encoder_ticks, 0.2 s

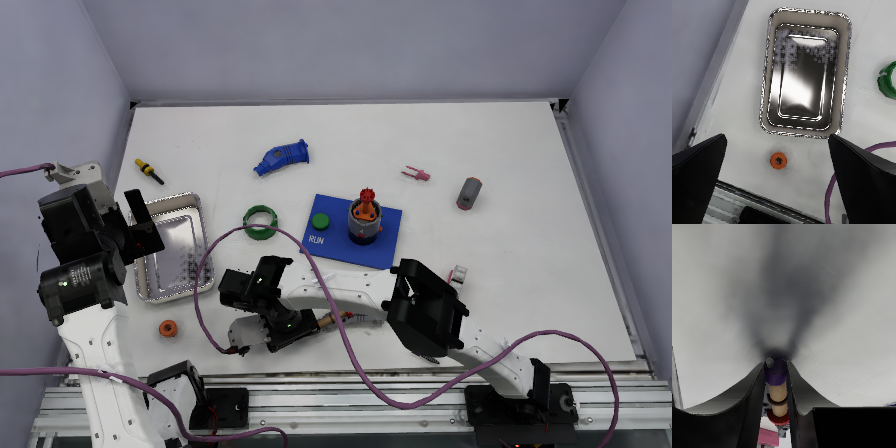R joints 72 139 118 -73 0 -40, 147 91 19, -5 -8 -100, 92 39 -7, 18. L joints 21 49 64 -54 -1 -1, 223 396 256, 71 29 -64, 38 -92 1, 86. Camera -155 47 969, 50 -1 -87, -1 -100 1
2869,3629,3386,1215,2046,1588,18,2288,2604,2771,1439,2038,2039,86

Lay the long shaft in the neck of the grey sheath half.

2867,3628,3376,1223,2046,1586,33,2288,2604,2771,1439,2038,2039,86
